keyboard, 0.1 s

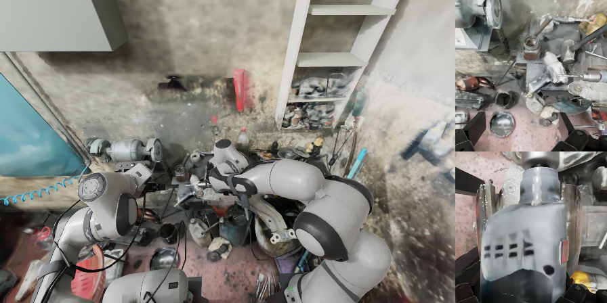R -22 876 516, 2 100 -1, 1 1 100, 83. L -341 674 398, -1 87 50, 100 -2 5, 88. Camera 1088, -2 74 67, 100 2 0

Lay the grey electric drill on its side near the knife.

R> f1 x41
